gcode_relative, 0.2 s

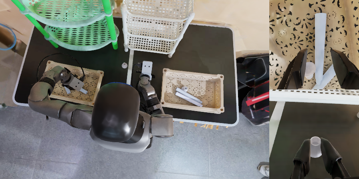R 342 -79 26, 87 -1 -50, -1 -100 2, 16. L 181 291 36, -9 -18 -98, -90 44 0, 39. Camera -27 -35 920, 24 1 -97, 10 -99 2

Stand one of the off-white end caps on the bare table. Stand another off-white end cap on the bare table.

T1 G91 G1 X-0.2 Y1.0 Z-0.1 A0.0 B-0.4 C0.1 S0.0
T2 G91 G1 X-0.9 Y-0.4 Z-10.7 A0.0 B0.0 C0.0 S40.3
